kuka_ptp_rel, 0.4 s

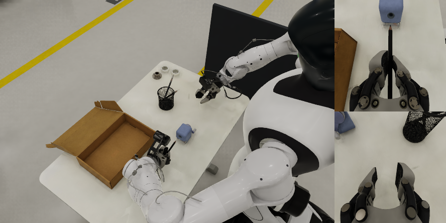R joints -29 -20 -9 -96 -34 -20 -1, 425 -232 69, 41 67 -61, 86 -51 2, 39. L joints 26 -37 11 -81 52 -44 17, 395 130 65, -1 -83 -55, -100 0 1, 7. Camera 47 666 1126, 35 -54 -77, -84 -54 0

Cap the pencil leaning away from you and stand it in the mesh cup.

R: PTP_REL {A1 -1.82, A2 2.93, A3 -0.01, A4 1.75, A5 3.00, A6 2.14, A7 -3.13}
R: GRIP(37.5)
L: PTP_REL {A1 -2.82, A2 -0.49, A3 4.22, A4 0.17, A5 -1.01, A6 1.28, A7 1.54}
L: GRIP(0.0)
